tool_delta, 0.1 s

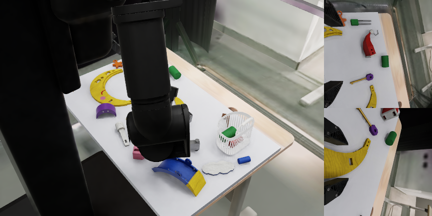R 72 878 924, 31 50 81, 93 1 -37, 72. L -157 721 1126, 53 82 23, 39 0 -92, 107. Camera 898, 0 68 73, 100 0 0

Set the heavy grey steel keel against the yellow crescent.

R506499482500500500501 L500500500500500500501
